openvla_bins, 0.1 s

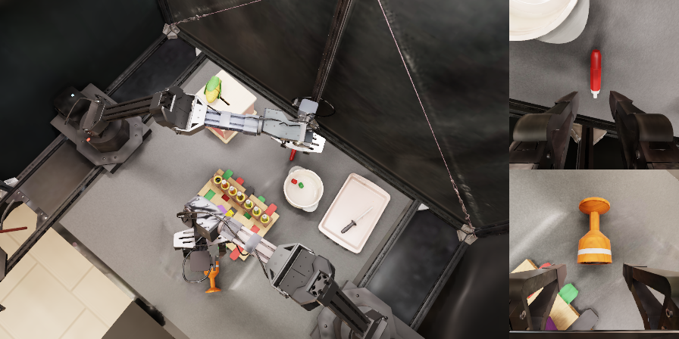R -129 246 1015, 7 73 68, -99 12 -3, 59. L 129 -75 1120, 9 4 99, -95 -29 10, 33. Camera 1107, -1 -29 -96

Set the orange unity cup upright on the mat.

128 128 128 128 128 128 246 128 128 130 128 128 128 140
